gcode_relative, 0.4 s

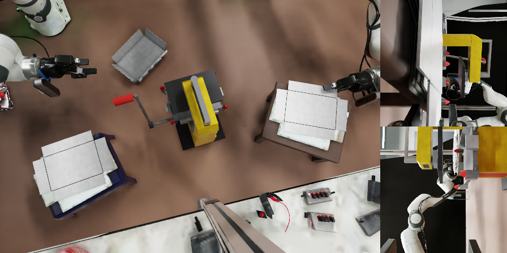R 396 -303 233, 19 98 0, 0 0 -100, 70. L 656 538 165, -2 -100 0, 0 0 100, 31. Camera 872 -43 1078, -20 5 -98, 23 97 0

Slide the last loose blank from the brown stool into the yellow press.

T1 G91 G1 X0.0 Y0.0 Z0.0 A0.0 B0.0 C0.0 S70.4
T2 G91 G1 X-0.4 Y0.4 Z0.2 A-0.1 B0.1 C-0.3 S0.0
